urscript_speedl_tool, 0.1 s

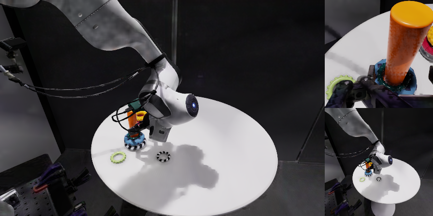R -121 432 615, -61 58 53, 65 -1 76, 80. Camera 541, -1 48 88, 100 1 0

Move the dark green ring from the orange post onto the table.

speedl(in_tool([-0.015, -0.003, 0.007, 0.00, 0.00, 0.00]), a=5)
rq_move(25)
